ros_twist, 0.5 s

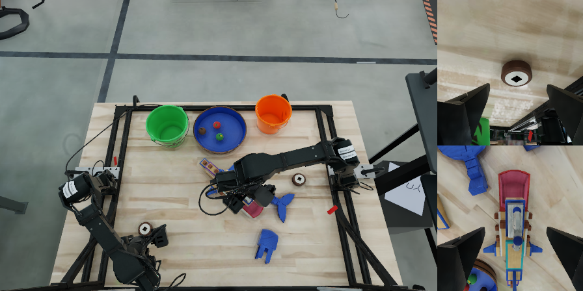R -60 -74 140, 1 1 -100, -72 69 0, 79. L -184 293 57, 48 12 -87, -24 97 0, 71. Camera -297 9 1021, 43 1 -90, -1 -100 -2

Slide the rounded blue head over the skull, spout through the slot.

right_twist: {linear: {x: -0.014, y: -0.007, z: -0.002}, angular: {x: 0.01, y: 0.02, z: -0.11}}
right_gripper: {position: 0.080}
left_twist: {linear: {x: 0.000, y: 0.000, z: 0.000}, angular: {x: 0.00, y: 0.00, z: 0.00}}
left_gripper: {position: 0.072}
